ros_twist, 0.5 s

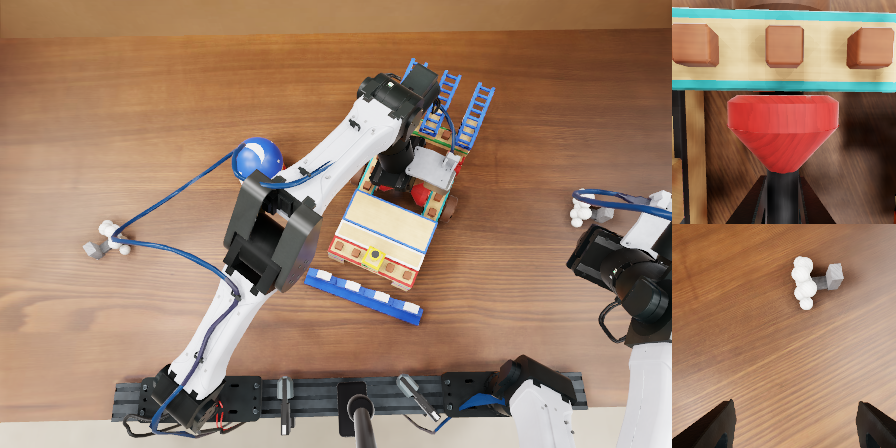R 204 -362 192, 50 -27 -82, -47 -88 1, 60. L 366 -109 59, -13 -30 -95, -91 42 -1, 13. Camera 61 29 780, 30 -1 -95, -2 -100 0

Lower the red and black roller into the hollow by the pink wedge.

right_twist: {linear: {x: 0.000, y: 0.000, z: 0.000}, angular: {x: 0.00, y: 0.00, z: 0.00}}
right_gripper: {position: 0.060}
left_twist: {linear: {x: 0.002, y: -0.001, z: -0.029}, angular: {x: 0.01, y: 0.02, z: 0.00}}
left_gripper: {position: 0.000}
